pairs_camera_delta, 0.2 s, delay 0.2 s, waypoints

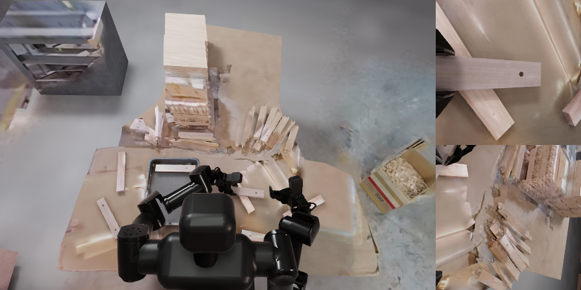R 289 177 1240, -24 -43 87, 96 -23 15, 107. L 92 246 1447, 57 46 68, -13 87 -48, 42. Camera 1428, 1 -48 -88

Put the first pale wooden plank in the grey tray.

L: position x=+1 y=-7 z=-17 rotation rx=+0.0 ry=-0.4 rz=-0.3 grip=-15
